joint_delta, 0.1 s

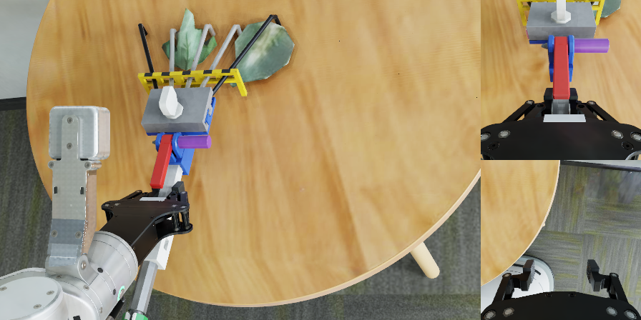R joints 84 46 -95 -71 121 61 -32, 530 -289 127, 19 4 -98, 16 -99 -1, 57. L joints -45 32 79 -99 -93 13 67, 468 86 68, 63 0 -78, 1 -100 0, 14. Camera 309 -208 715, 28 31 -91, 10 -95 -29

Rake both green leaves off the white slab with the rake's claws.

R500500500500500500500501 L507506504485503495508486
